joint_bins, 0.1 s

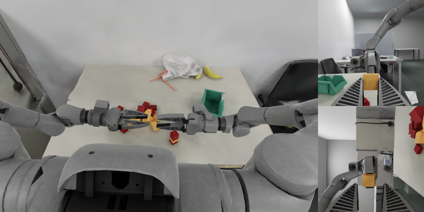R joints 2 -60 -135 -88 124 -35 67, 386 -42 205, -1 100 -2, 2 -2 -100, 50. L joints 6 58 139 -87 -80 -59 -51, 390 18 207, -1 -100 -1, -100 1 -3, 29. Camera -86 -37 821, 67 0 -74, 4 -100 3

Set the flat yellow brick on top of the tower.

126 126 132 128 126 126 126 110 127 129 129 127 130 129 130 0
